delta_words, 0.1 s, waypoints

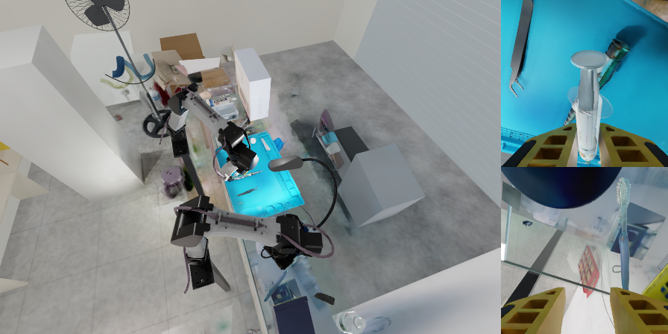R 89 808 168, -2 100 -1, 63 0 -78, 33. L -43 846 542, 13 98 11, -71 1 71, 13. Camera 930, 0 84 55, 100 0 0

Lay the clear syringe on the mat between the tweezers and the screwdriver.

R right 35 down 8 near 53 ccw 7 tipright 2 open 1 L right 14 down 10 near 49 tipaway 4 cw 24 tipright 3 close 13
